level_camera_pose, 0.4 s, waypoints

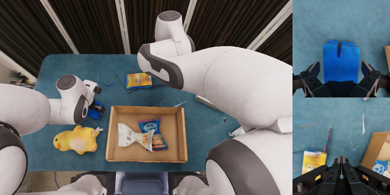R 84 692 377, 4 99 -11, 32 -11 -94, 1. L -284 830 249, -1 100 -1, 94 0 -35, 85. Camera 874, 0 93 36, 100 0 0
R521673344504599489532489406001 L429707312499600499594500465085

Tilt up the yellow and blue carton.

R519671346503599489550489414000 L432683314508600500597492476074
